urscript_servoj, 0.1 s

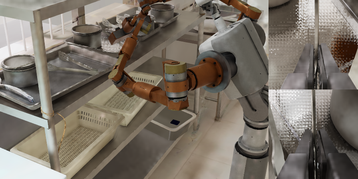R joints 55 59 -21 -78 61 86 102, 916 -352 47, 64 -41 -65, -56 -83 -3, 2. L joints -24 99 -40 -66 -25 80 -55, 849 -121 60, 64 -43 -64, -41 -89 20, 2. Base. Camera -275 1498 771, 47 -75 -46, -85 -53 0
servoj([0.9525, 1.0362, -0.3719, -1.3628, 1.0575, 1.5031, 1.7748]) # right
rq_move(249) # right
servoj([-0.4106, 1.7324, -0.6916, -1.1536, -0.4375, 1.3928, -0.9628]) # left
rq_move(249) # left
set_base([0.000, 0.000, 0.0000])

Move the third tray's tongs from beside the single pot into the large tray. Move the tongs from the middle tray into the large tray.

servoj([0.9985, 1.0543, -0.3866, -1.4246, 1.0171, 1.5370, 1.8027]) # right
rq_move(255) # right
servoj([-0.4201, 1.7003, -0.6135, -1.2421, -0.3682, 1.4069, -1.0373]) # left
rq_move(255) # left
